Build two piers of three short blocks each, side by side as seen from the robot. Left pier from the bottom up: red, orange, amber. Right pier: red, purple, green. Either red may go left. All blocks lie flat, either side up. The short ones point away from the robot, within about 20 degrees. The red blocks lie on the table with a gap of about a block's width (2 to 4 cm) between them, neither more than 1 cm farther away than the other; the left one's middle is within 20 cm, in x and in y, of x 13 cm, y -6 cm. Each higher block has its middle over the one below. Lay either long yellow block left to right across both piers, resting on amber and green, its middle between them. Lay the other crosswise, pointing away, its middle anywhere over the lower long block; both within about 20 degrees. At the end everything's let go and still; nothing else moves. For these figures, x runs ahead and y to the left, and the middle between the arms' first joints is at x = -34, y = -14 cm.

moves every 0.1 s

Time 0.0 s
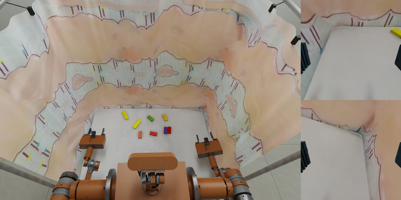C555 R600801383499531595596472510089e620789237 L405808397499538593600500501088e405800252

R494500500500500500484
R489499500500500499484 L499502499
R475500502498498499493 L499502499
R463500503496496498500
R454500507492492496500
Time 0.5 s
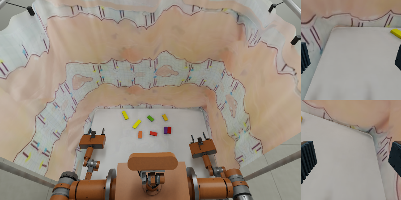C555 R587802384495537593594471517074e613793243 L405807397499538593600500501088e405800252

R447502510488488494500
R446501514487485492500
R446502515485483492500
R446503516485482492500
R446505518485482492500
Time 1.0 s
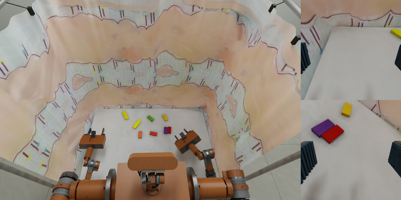C555 R556807389476565572578469554074e605802277 L405807397499538593600500501088e405800252

R447507517484483492500
R447507517484483492500
R446508517484482492500
R446509516484482492500
R447510516484483492500
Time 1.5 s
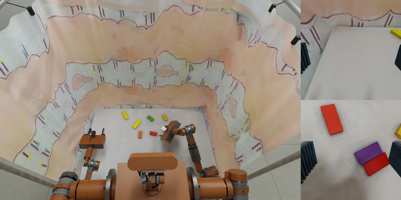C555 R526814395469588537549482585074e586797317 L405807397499538593600500501088e405800252

R449511515484483492500
R461511513485484493500
R471511512487486494500
R485512509491491495500
R496511506495496497500
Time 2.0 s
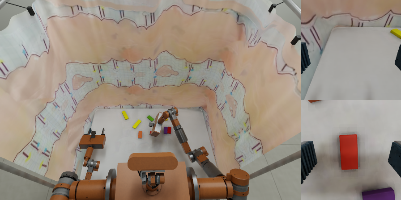C555 R509821400474596508526499597074e571783338 L405807397499538593600500501088e405800252

R500512503
R502513501
R503507501
R503502501
R503500501
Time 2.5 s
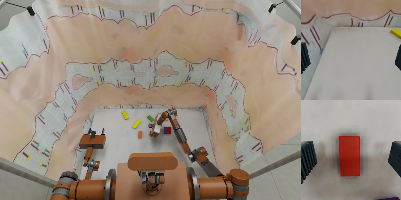C555 R508825400474596506525500597074e571783338 L405807397499538593600500501088e405800252

R503500500
R503500501
R503500501
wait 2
R502502499500499500475
R503504498500498500475
R505508497500499500485
R506511496500499500495
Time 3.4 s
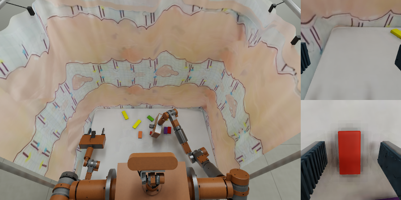C555 R510827400474596506523500597051e572784337 L405807397499538593600500501088e405800252

R504513497
R501515499
R501512499500500499491
R501508499500500499491
R500504500500500500460
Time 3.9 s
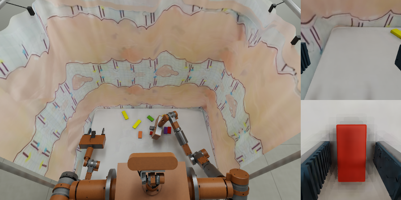C555 R510833399475597506522500597037e573785335 L405807397499538593600500501088e405800252

R500501500500500500460
R500500500500500500468
R500500500500500500472
R500500500500500500472
R501500500500500500472
R500498501500504500490
R498496502500508500490
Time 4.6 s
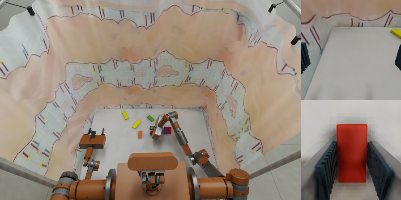C555 R511833400475597507526499596028e572785334 L405807397499538593600500501088e405800252

R495490505500518500490
R492485507500526500490
R489485508500531501490
R489487509500536501490
R489493509500537501490
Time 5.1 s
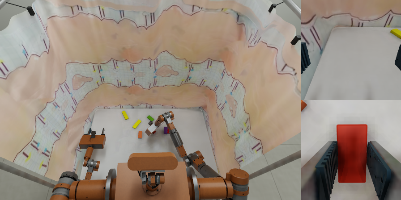C555 R507827405484597520575499566028e562784331 L405807397499538593600500501088e405800252

R488497509500537501490
R488501508500536500490
R488502507500534500490
R490503505499526501490
R492503504500520501490
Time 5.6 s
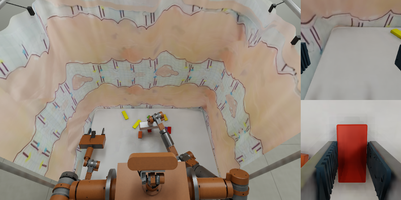C555 R502828408498597525600500510028e549779329 L405807397499538593600500501088e405800252

R496505503500511500490
R498505501500503500490e503499504
R500503500e505501504
hold
hold
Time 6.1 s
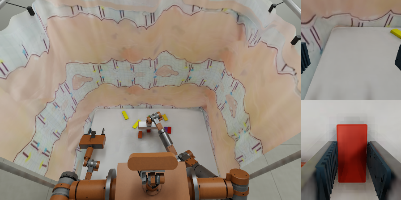C555 R501830408499597526600500503028e548778330 L405807397499538593600500501088e405800252

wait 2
R500504500
R500507500
R500508500
R500507500
R500504500500500500521
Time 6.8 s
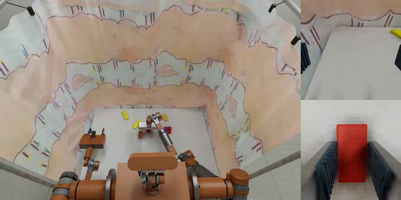C555 R501832409499596526600500503030e549778330 L405807397499538593600500501088e405800252

R500502500500500500521
R500500500500500500516e505500504
R500500500e505500504
R502501500
hold
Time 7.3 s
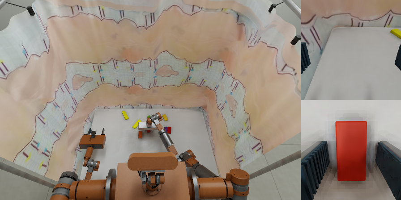C555 R501833409499597526600500502048e550778330 L405807397499538593600500501088e405800252

hold
hold
R501494500
R501487499499499500500
R507478499498492500500
R514472500498486500500
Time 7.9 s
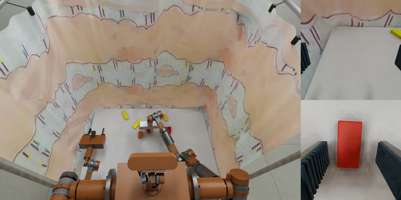C555 R503826408497597523599500512048e552778332 L405807397499538593600500501088e405800252

R525482500497478500533
R532492499495471499533
R537498499495469497522
R539500500495468497510
R539500499495468496500
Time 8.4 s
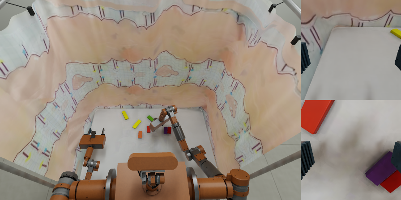C555 R520823407490599510576501564080e568780340 L405807397499538593600500501088e405800252

R539500499496467495500
R539500499497467495500
R540500499497467495500
R536501499498471495500
R531500500499475495500
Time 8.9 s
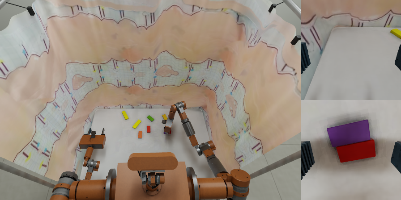C555 R538823406496600501530500595080e583778347 L405807397499538593600500501088e405800252

R521505500499483496500
R513509500500491498500
R506512499500495499500
R502514499
R501508499
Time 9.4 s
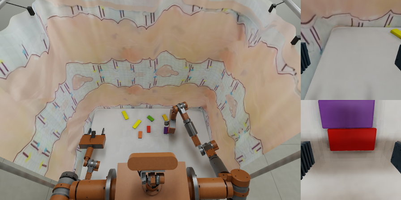C555 R544827406499600500511500599080e588779347 L405807397499538593600500501088e405800252

R501502499
hold
hold
R500504501
R499508502500499500500
R499512500
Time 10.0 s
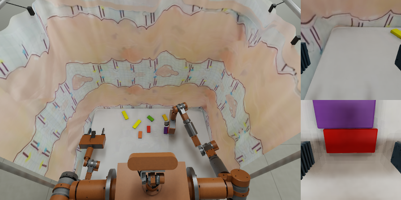C555 R544830407500600500511500599080e589779347 L405807397499538593600500501088e405800252

R500515500
R500512500500499500491
R501507499500499500491
R500504499500500500460
R500501500500500500460
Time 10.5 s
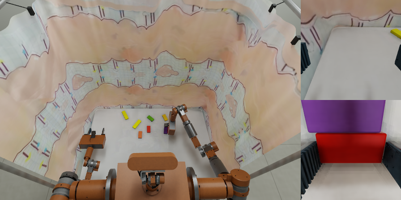C555 R544834407499600500510500600060e589780345 L405807397499538593600500501088e405800252

R500500500500500500460
R500500500500500500460
R500500500500500500460
R500500500500500500460
R499494500
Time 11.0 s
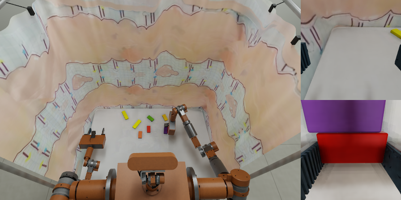C555 R544834407500600500510500600057e588780346 L405807397499538593600500501088e405800252

R498488500
R486480502500498500490
R474474504500497500490
R458485506500495500490
R447498507500493500490
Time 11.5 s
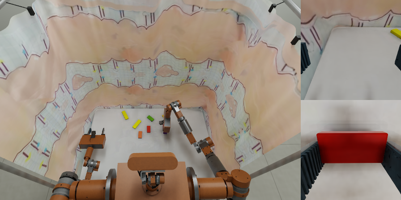C555 R534826408500600500506500600057e581775350 L405807397499538593600500501088e405800252

R454506505500494500490
R464511503500495500490
R479509501
R491506500
R497503501
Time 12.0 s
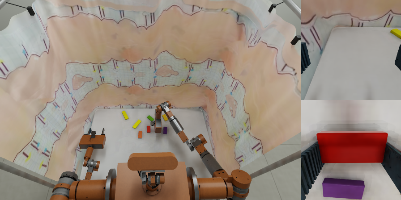C555 R518831409500600499499501600057e569770351 L405807397499538593600500501088e405800252

hold
hold
hold
R500504500
R500507500
R500507499
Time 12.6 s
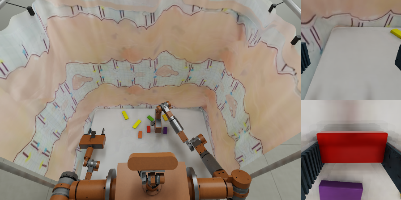C555 R518832410500600500499500600057e569770351 L405807397499538593600500501088e405800252

R500507499
R500505500500500500520
R500502500500500500521
R500500500500500500516
hold
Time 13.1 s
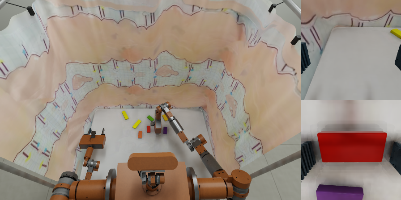C555 R518834410500600500499500600077e569770351 L405807397499538593600500501088e405800252

hold
hold
R501494499 L507500500498500500463
R502489499500501501500 L514501500496500500462
R506477495500507502500 L529500501491501500473
